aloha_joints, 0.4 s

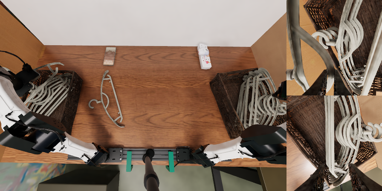R joints -49 108 126 -91 1 -31, 253 -541 291, 19 -24 -95, -32 -93 17, 31. L joints 46 113 113 -61 -6 81, 314 616 237, 25 44 -86, -47 -73 -51, 11. Camera 61 31 791, 36 1 -93, 1 -100 -1
[0.801, 1.981, 1.978, -1.066, -0.107, 1.422, 0.12, -0.848, 1.879, 2.205, -1.583, 0.012, -0.549, 0.36]

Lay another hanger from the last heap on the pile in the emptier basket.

[0.812, 2.055, 2.010, -1.110, -0.086, 1.424, 0.00, -0.848, 1.879, 2.205, -1.583, 0.012, -0.549, 0.36]
